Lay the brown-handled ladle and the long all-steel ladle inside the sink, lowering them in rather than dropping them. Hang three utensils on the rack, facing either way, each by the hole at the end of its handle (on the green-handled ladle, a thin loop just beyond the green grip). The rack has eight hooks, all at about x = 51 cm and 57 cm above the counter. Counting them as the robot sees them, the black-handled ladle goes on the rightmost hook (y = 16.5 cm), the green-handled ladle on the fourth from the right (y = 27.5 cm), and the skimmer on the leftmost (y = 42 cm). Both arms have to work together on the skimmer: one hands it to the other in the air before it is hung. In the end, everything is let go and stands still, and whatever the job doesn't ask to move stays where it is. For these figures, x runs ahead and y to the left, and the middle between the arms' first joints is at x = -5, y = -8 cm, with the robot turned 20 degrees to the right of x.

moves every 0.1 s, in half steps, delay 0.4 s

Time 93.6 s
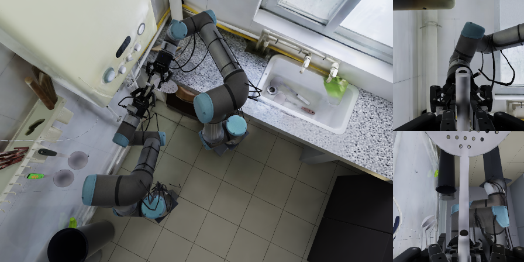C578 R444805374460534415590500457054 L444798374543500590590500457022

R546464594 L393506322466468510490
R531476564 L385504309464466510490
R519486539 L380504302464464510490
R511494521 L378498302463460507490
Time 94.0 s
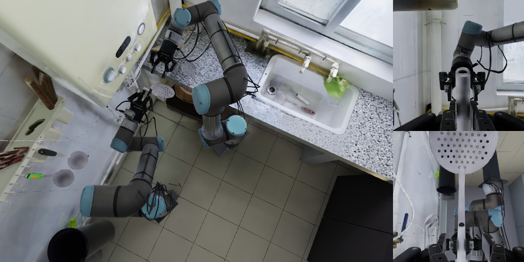C578 R450800387460535415590499457054 L439798366539505592592499461022

R506498511 L376494301463458507490
R503500506 L373484304465454503490
L371478304463452501490
L369468306465450497490
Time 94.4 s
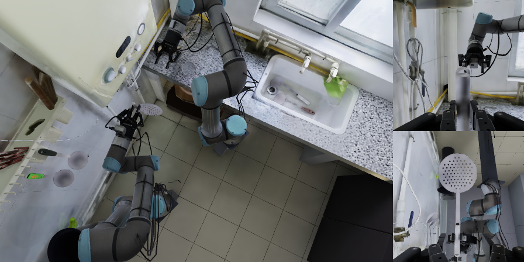C578 R454796396460534415590499457054 L425797344525520595597499474022

L368458307466446496490
L367448309467444494490
L367442309467442494490
L367438311467440494490
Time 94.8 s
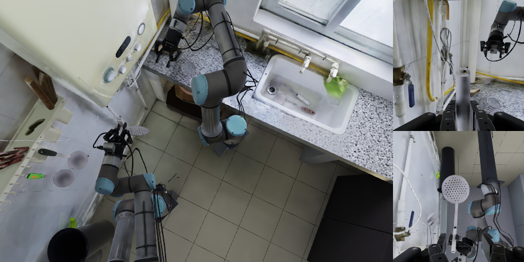C578 R455796397460534415590499457054 L410796321507535593600498493022

L368436310469440493490
L368434313469438493490
L368432313470438491490
L367430314473436491490
